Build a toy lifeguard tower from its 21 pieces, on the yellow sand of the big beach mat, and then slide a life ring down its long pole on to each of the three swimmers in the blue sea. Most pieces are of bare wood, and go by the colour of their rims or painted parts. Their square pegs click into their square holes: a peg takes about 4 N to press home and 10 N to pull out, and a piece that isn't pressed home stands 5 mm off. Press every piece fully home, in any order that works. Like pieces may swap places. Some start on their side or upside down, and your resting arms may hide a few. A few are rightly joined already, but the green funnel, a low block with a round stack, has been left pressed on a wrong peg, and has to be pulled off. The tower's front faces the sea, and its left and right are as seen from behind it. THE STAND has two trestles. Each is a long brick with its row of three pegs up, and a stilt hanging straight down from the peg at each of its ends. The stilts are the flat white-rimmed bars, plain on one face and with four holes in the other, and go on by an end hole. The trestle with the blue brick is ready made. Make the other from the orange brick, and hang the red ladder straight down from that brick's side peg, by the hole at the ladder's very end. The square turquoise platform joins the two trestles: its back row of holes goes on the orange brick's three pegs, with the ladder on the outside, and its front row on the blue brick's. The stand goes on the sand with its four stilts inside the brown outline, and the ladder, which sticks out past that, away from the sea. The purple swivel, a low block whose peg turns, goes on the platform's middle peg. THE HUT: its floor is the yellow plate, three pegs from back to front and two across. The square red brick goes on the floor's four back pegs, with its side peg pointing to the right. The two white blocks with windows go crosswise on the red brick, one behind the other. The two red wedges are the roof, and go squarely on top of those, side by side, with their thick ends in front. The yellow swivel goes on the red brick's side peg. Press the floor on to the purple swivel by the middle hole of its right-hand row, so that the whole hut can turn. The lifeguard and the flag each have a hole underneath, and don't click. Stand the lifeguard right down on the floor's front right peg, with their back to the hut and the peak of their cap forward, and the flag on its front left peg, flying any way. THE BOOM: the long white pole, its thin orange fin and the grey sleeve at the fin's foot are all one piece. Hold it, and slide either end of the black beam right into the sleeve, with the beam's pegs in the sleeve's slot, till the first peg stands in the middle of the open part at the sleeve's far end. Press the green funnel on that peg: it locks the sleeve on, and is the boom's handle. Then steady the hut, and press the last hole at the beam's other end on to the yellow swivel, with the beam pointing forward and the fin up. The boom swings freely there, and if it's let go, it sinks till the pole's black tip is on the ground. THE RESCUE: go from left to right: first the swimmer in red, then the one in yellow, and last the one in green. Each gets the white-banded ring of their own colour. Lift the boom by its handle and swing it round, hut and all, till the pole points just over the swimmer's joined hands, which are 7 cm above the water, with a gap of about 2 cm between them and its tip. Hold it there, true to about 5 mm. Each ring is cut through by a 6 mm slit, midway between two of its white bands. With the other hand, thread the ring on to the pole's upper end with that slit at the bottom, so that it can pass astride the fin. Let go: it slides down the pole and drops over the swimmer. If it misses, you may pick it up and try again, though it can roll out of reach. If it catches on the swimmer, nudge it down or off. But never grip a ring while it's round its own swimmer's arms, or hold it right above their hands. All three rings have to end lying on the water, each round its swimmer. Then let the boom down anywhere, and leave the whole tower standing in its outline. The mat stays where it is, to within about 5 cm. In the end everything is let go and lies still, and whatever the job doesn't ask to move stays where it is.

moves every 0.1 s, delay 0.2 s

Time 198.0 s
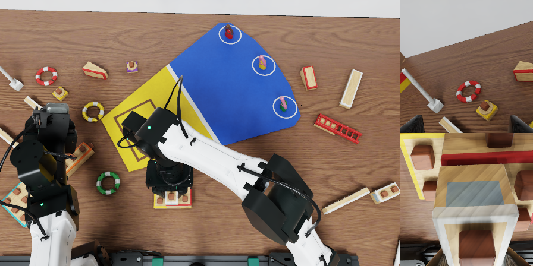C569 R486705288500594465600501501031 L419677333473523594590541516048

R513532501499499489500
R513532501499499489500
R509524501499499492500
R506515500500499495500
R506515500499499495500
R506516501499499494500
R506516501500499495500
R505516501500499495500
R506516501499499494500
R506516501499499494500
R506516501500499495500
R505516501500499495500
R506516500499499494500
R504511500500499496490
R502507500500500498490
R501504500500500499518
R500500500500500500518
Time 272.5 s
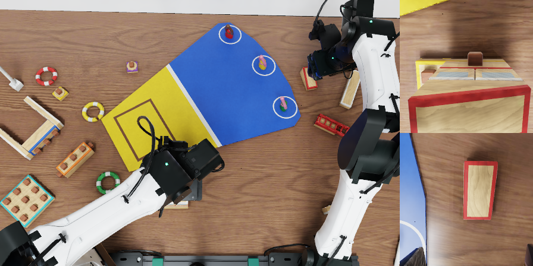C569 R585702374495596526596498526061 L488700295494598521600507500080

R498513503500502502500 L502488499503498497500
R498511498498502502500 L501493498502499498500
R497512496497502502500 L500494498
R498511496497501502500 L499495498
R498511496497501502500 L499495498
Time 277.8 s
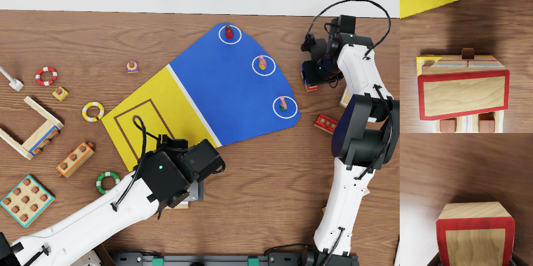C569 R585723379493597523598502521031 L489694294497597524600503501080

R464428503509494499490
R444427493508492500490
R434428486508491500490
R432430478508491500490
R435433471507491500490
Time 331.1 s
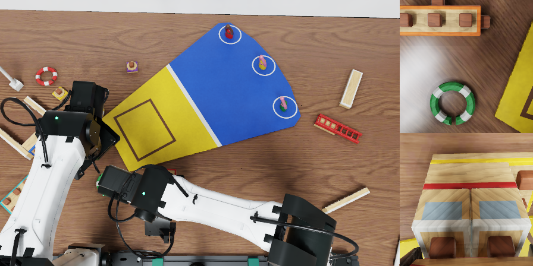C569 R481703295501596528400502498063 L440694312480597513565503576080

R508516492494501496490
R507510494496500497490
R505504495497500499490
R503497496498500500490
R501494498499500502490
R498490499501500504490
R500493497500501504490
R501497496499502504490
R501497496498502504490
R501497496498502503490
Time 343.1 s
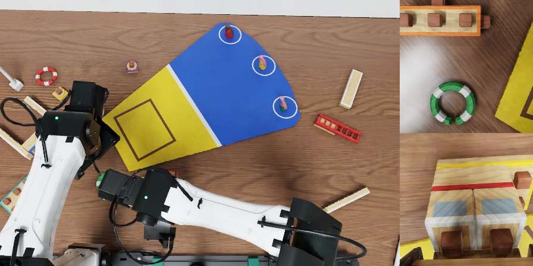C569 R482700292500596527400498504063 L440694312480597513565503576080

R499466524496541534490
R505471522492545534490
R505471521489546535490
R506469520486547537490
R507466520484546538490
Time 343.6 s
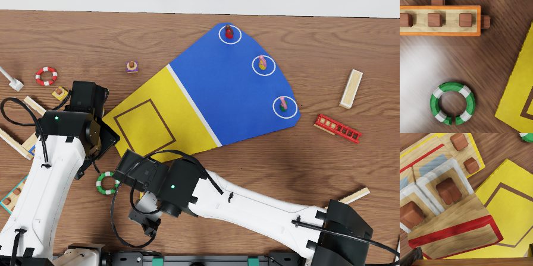C569 R479692298476593529418464544063 L440694312480597513565503576080

R508465520482546539490
R509464519480544540490
R511463519478542541490
R513463518476540541490
R514462518474538542490
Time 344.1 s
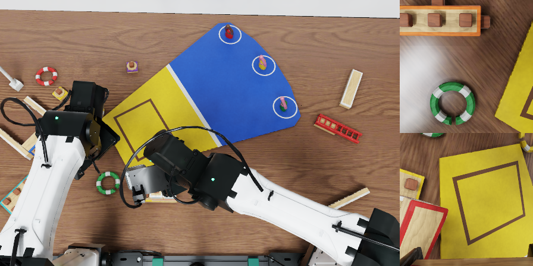C569 R480685306449579535478449583063 L440694312480597513565503576080

R510469520472535544490
R506477523471533544490
R505496525467530542490
R505511527464528541490
R510513525462524542490 L505498501500501496500
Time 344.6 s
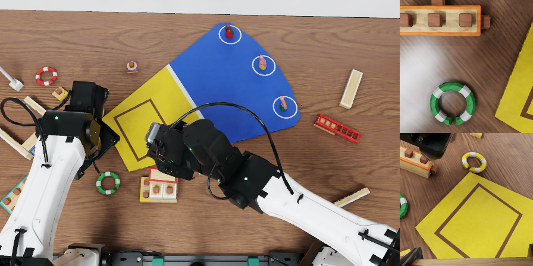C569 R480677314427552544541481589063 L440694312480597513565503576080

R515514521461521543490 L511496502499502492500
R523504514461516544490 L530496500495503479475
R527498510460513546490 L547496499492504467475
R534495503460508546490 L565490500490504455488
R538494497459504545490 L577482499489503447500
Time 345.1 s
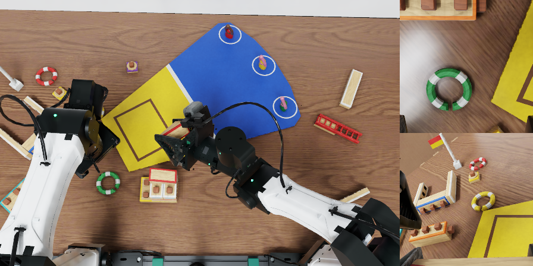C569 R483679322416519551553545572063 L444694310490599509566500575062

R533492492464499538490 L581471503490501441500
R526488491470496532490 L581464506490498438500
R515490496480497520490 L575461510490494437500
R508494501487499511490 L569460513489491436500
R505494505494501505490 L557455521491488438500
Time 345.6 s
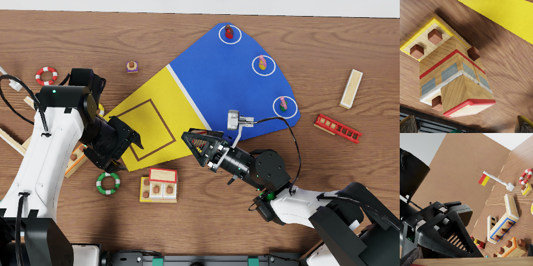C569 R494675317414490550516588545063 L469688308549587488558478578056

R505492507498503503490 L547451526493485440500
R506492507500503502490 L539453522495487450500
R506492508501504502490 L533457514496490460500
R506492508502504501490 L523472508494493473500
R506492508502504501490 L515484502491496482500
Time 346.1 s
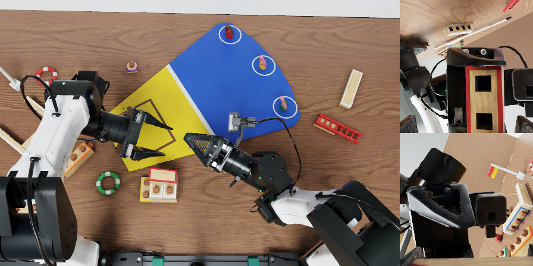C569 R494675316413490548509593536063 L488675315592538491526458587056

R506492508503504501490 L509487498491498488500
R506492509503505501490 L506488497494499492500
R507492509503505501490 L506491496497500493500
R507492509503505501490 L505492496498500494500
R507492509502505501490 L505492496498500495500
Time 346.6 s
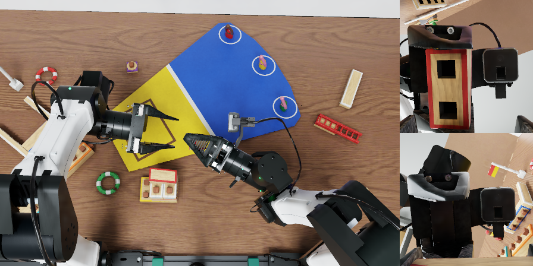C569 R494675316413490548509593536063 L491672317597524495515460591056

R507492509503505501490 L505492496499500495500
R507492509503505501490 L505492496499501495500
R506492509503505501490 L505492495499501495500
R506492509503505501490 L505491495500501495500
R507492509503505501490 L505491496500501495500
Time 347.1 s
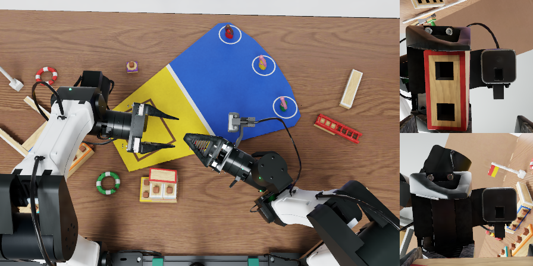C569 R494675316413490548509593536063 L491672318597523495514461591056

R507492509503505501490 L505491496500501495500
R507492509503505501490 L505491496500501495500
R506492509503505501490 L505492496500501495500
R507492509503505501490 L505491496500501495500
R505492507503504501490 L505491496500501495500
R505493506503504501490 L505491496500501495500
R504492506503503501490 L505491496500501495500
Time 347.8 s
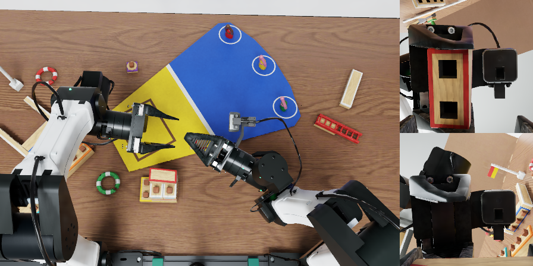C569 R495675316413490548509593536063 L491672318597523495514462591056

R504493506502503501490 L505491496500501495500
R504493506502503501490 L504493497501500496500
R504493506502504501490 L502495498501500497500
R504493506502504501490 L501496497
R504493506502503501490 L501497498
R504493506502503501490 L501498499
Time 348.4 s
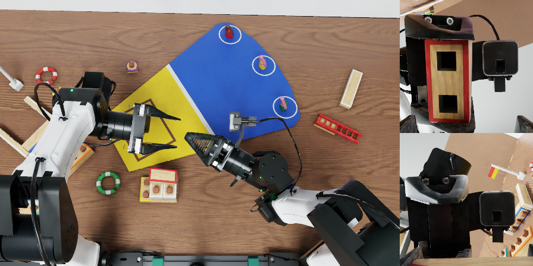C569 R495675316413490548509593536063 L492671317598520494513461591056

R504493506502503501490 L501498498
R504493506502504501490 L500499498
R504493506502504501490 L501500497499499501500
R504493506502503501490 L502501497500498502500
R504493506502503501490 L505503495498495506500
R504493506502503501490 L508506493495492509500
R504493506502503501490 L511510491489487513500
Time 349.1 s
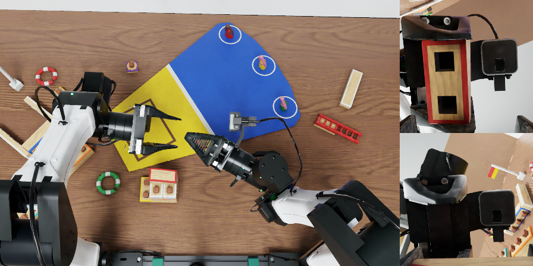C569 R495675316413490548509593536063 L493671317598520496512456589056

R504493506502504501490 L513515492485482514500
R504493506502504501490 L514518497483482512500
R504493506502503501490 L514520502483483510500
R504493506502503501490 L511519507485486507500
R504493505502503501490 L508517507488489505500
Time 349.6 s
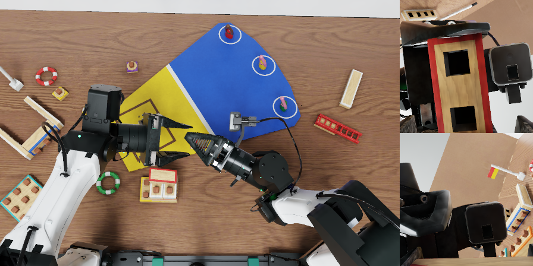C569 R495675317413490548509593536063 L500672313595530507509453588056

R504493506502503501490 L503511507492492503500
R504493506502503501490 L500508506495494503500
R504493506502504501490 L498506505497495502500
R504493506502504501490 L498506505499496502500
R504493506502503501490 L498505504499497502500
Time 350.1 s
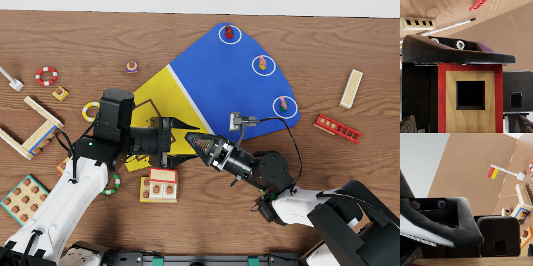C569 R495675317413490548509593536063 L503675314593535510504463593056

R504493505502503501490 L498505503499497502500
R504493505502503501490 L498505504499497502500
R504493506502503501490 L498505504499497502500
R504493506502503501490 L498505503499497502500
R504493506502503501490 L498505503499497502500
R504493506502504501490 L498505503499497502500
R504493506502504501490 L498505503499497502500
R503493505502503501490 L498505503499497502500
R503493505502503501490 L499504503
R503493504502503501490 L499502502
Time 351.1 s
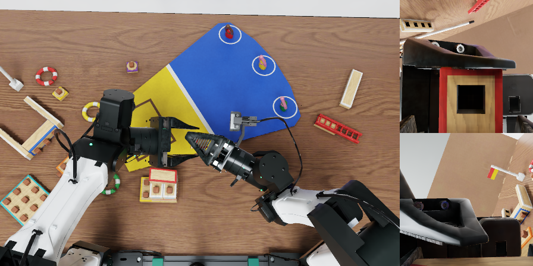C569 R495675317413490549509593536063 L503676314593536511502464593056

R503493504502503501490
R503493505502503501490
R503493505502503501490
R503493505502503501490
R503493504502503501490
R503493504502503501490
R503493504502503501490
R503493504502503501490
R503493504502502501490
R503493504502502501490
R502493504502502501490
R501493503502502501490
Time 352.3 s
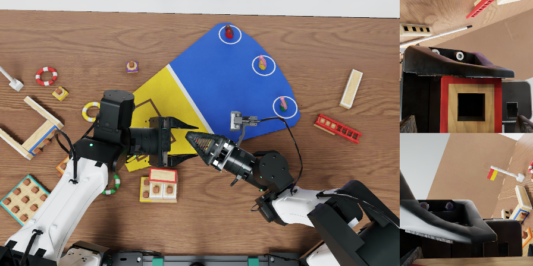C569 R495675317414490549509593536063 L503677315592537513501465594056

R501493502502502501490
R501493503502502501490 L500499500501500500460
R501493503502502501490 L500499500501501500460
R501493503502502501490 L500500500500501500465
R502493504502503501490 L501500499499501500470
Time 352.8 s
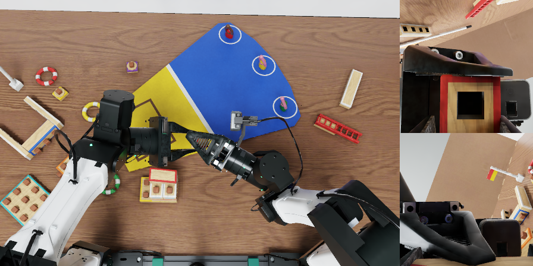C569 R495675317413490549509593536063 L502677315592537514501464593033

R502492504502503501490 L501500499499501500470
R502493504502503501490 L501500499499501500470
R502492504503503501490
R502493504503502501490
R502493504502502501490
R502493504502503501490
R502493504503503501490
R502493504503503501490
R502493504503503501490
R502493504503503501490
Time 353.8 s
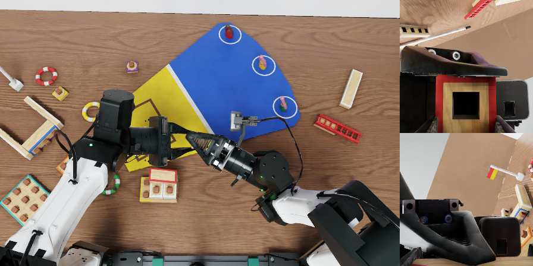C569 R495675317413490549509593536063 L502677315592537514501464593031

R502493504503503501490
R502493504503503501490
R502493504503503501490
R502493504502503501490
R502494504
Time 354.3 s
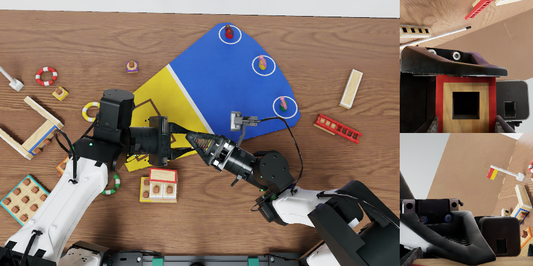C569 R495675317413490549509593536063 L502676315592538514501464593031

R501495503
R501496503 L500502499
R501496503 L500502499
R501496503 L500502499
R501496503 L500502499
R501496503 L500502499
R501496503 L500502499
R500502503499501500490 L500502499
R499509502498500498490 L500502498
R498510502498500498523 L500502498
R498511501497499499523 L500502498
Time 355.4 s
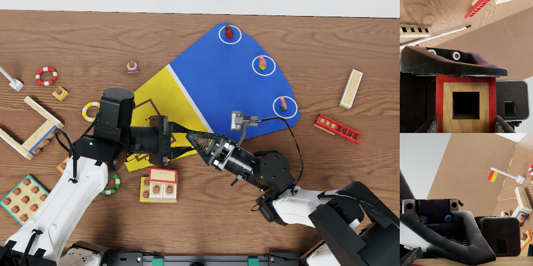C569 R496674317414489549510592537063 L503676315592537513502463593031

R498511500497498498515
R495513496497496497500 L498501502
R499508492498495498500 L497501502
R504502488500494499500 L498501502
R513504484499493499500 L498501502
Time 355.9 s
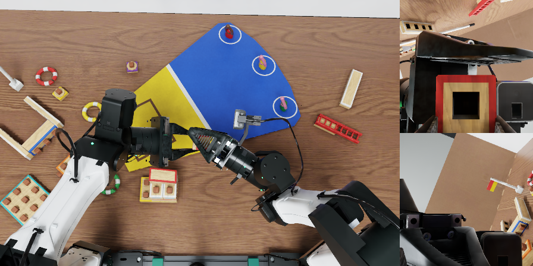C569 R497673319417487554510592538084 L503676314592537511503465594031

R521509479498492498500 L498501502
R524508489497488495500 L498501502
R523502499497483493500 L498501502
R524494509496474489500 L498500502
R522486513496466487500 L498499503
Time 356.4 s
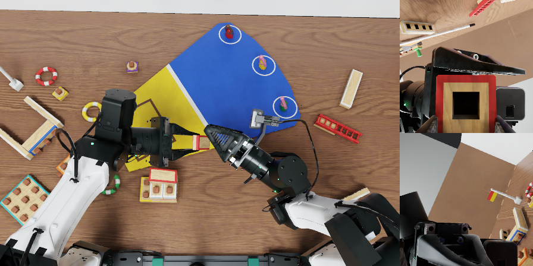C569 R507671321419486557512591539084 L503677314592537511503466594031

R517488505496460488500 L498499502
R511496494496457489500 L498499502
R503504482497459492500 L498499502
R500503478502463496500 L498499502
R497499477506469500500 L498499502
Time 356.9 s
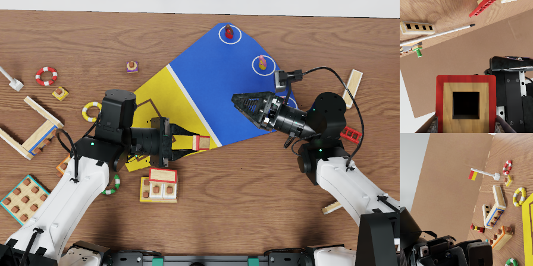C569 R520668334408508538519594527084 L503677314592537511502466594031

R498496481510474503500 L499499502
R498496484511478504500 L499499502
R498495486511480506500
R495494487513481507500
R492494488515482508500
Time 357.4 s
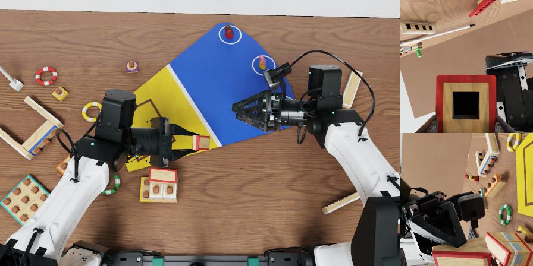C569 R521671328403520510522596520084 L503677314592537511502465594031

R487497485515482509500
R483502482513481508500
R477508479510483508500
R475513481508486507500
R481502486504493507500
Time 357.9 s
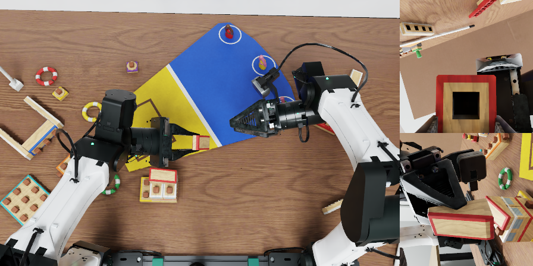C569 R519673320404524489521594527084 L503677314592537512502465594031

R488494490499498508500
R494491492495500508500
R494489492493501508500
R494491494492501508500
R494492493491501508500
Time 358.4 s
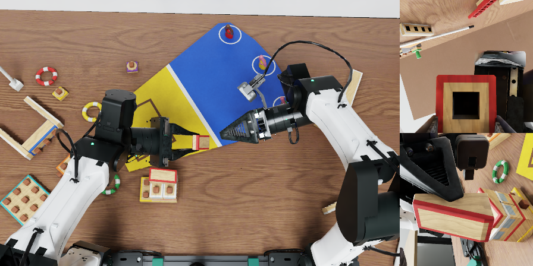C569 R515676317405527484519589542084 L503677315592538512502465594031

R494492493490500508500
R494492493491500508500
R494492494492500508500
R494492495492500508500
R494492495492500508500
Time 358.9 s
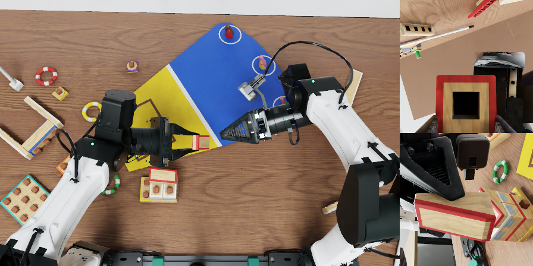C569 R515676317405528484519589541084 L503677315592538512502465594031

R494492495493500508500
R494492496493500509500
R494492496493500509500
R493492496493500509500
R493492496493500509500
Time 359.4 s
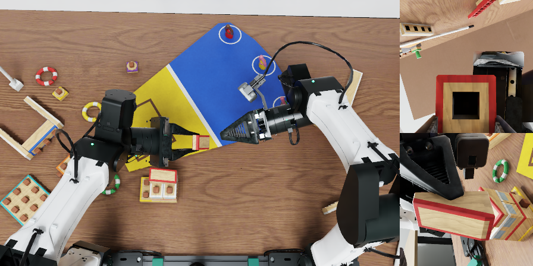C569 R515676317405528484519589541084 L503677314592537512502465594031

R494492496492500509500
R494492496492500508500
R493492497493501509500
R493492498493501509500
R494492496491501508500
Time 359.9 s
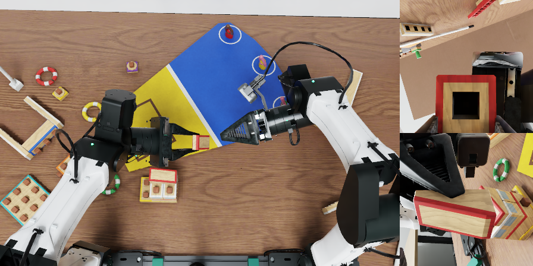C569 R515676316405528483519589541084 L503677314592537512502465594031

R494492494490500508500
R494492494490500508500
R494492495491500508500
R493492497493500509500
R493492497493500509500
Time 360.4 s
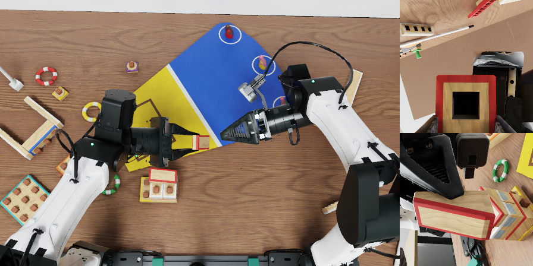C569 R515676317405528484519589541084 L503677314592537512502465594031

R493492497493501509500
R490493496493500509500
R487494493491500508500
R479496487489500508500
R474497483486500507500
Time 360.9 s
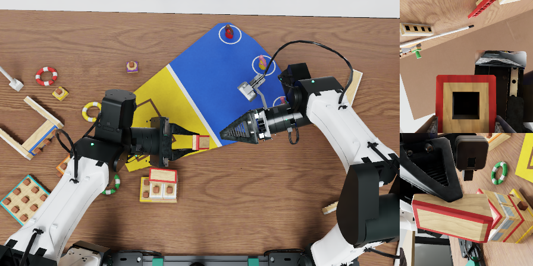C569 R514676317405528484519588544084 L503677314592537512502465594031

R471496478480500506500
R472498477477499505500
R478500477475499503500
R483501477475498502500
R490501480478498502500
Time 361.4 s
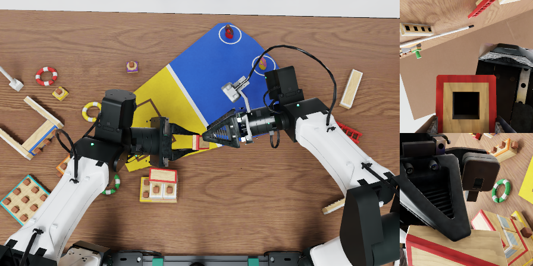C569 R504677317404525487515585551084 L503677314592537512502465594031

R494501481481497503500
R497500483484496503500
R498500482486495503500
R498499483488494504500
R498498483489494504500
